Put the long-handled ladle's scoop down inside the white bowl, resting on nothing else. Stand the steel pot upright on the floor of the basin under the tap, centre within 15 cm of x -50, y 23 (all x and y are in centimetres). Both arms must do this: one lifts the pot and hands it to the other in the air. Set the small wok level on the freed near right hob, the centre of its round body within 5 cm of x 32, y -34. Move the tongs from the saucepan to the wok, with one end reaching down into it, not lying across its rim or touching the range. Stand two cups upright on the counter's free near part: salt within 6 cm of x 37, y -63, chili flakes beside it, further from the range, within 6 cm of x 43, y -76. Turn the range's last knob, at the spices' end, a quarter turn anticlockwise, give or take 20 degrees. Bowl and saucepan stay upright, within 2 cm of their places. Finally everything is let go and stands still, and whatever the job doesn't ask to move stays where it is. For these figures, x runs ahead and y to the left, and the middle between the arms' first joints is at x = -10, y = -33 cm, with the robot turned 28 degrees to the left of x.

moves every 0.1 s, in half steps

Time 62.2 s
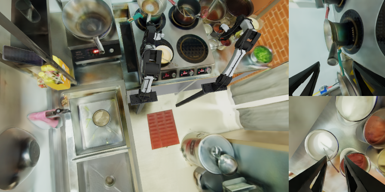C575 R705765463480597515564502577041 L532720445504530595489595470080

R499544508500500500494 L490498561506514501500
R497554510 L490512575504510502500
R497544506 L497518554502506504500
R495540506 L500520540
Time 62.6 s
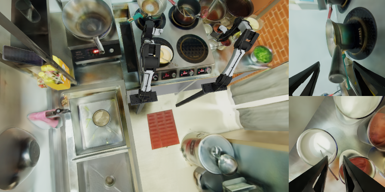C575 R705771464480597515564502577037 L532721456509528596489596473080

R493536507 L499516534
R491540509 L497508534
R487546507 L495512526
R485548505 L494516516
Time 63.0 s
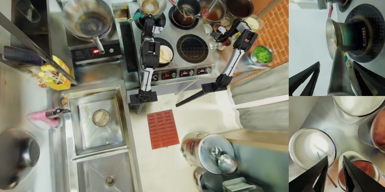C575 R705776465480597515563501577037 L532721461509527596489596474080

R483544506 L494516516
R485538507 L493514509
R485534507 L492514503496500504500
R487530505 L492514499495500506460
